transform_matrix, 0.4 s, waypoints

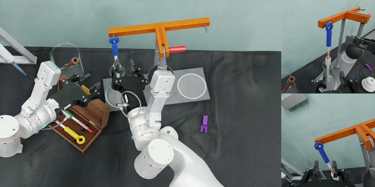R 594 90 299, 94 33 -6, 28 -87 -42, 31. L 569 179 246, 74 -60 -31, -62 -78 3, 30. Camera 106 15 1126, 45 3 -89, 7 -100 0
right matrix: 0.188 0.278 0.942 0.594 -0.375 -0.866 0.331 0.090 0.908 -0.415 -0.059 0.299; gripper: 0.031
left matrix: 0.256 -0.624 0.738 0.569 -0.170 -0.781 -0.601 0.179 0.952 0.028 -0.306 0.246; gripper: 0.030

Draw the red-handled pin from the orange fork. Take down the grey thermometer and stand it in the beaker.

right matrix: 0.228 -0.016 0.973 0.561 -0.839 -0.510 0.189 0.008 0.493 -0.860 -0.129 0.325; gripper: 0.032
left matrix: 0.227 -0.577 0.785 0.603 -0.126 -0.816 -0.564 0.067 0.966 0.029 -0.258 0.279
